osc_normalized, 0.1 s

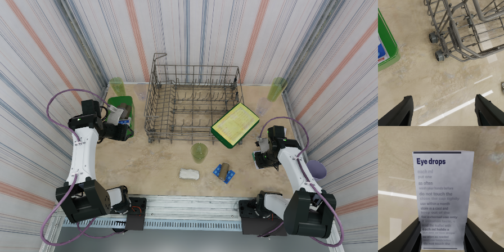R 190 -315 84, 14 2 -99, 15 -99 0, 36. L 270 295 208, 42 -37 -83, -31 -92 25, 57. Camera -165 10 952, 54 1 -84, 2 -100 0

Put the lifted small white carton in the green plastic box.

[0.002, 0.011, 0.048, 0.031, -0.044, -0.010, 0.27, -0.026, -0.039, 0.024, -0.029, -0.039, -0.040, -0.25]
